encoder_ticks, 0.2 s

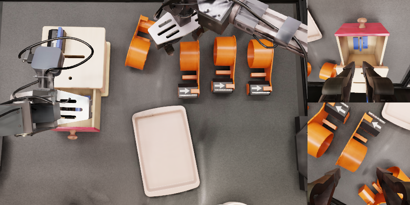R joints -34 30 -17 3 84 24, 254 -77 115, -12 -9 -99, -52 85 -1, 62. L joints 10 -12 33 18 65 -84, 103 182 148, 26 -6 -96, 5 100 -5, 14. Camera 0 3 833, 16 -2 -99, 0 -100 2
1659,2385,1856,2078,3003,2320,62,2162,1909,2421,2248,2783,1091,14

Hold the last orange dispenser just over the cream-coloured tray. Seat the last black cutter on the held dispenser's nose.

1684,2399,1805,2046,2992,2054,63,2286,1904,2331,2183,2862,1252,29
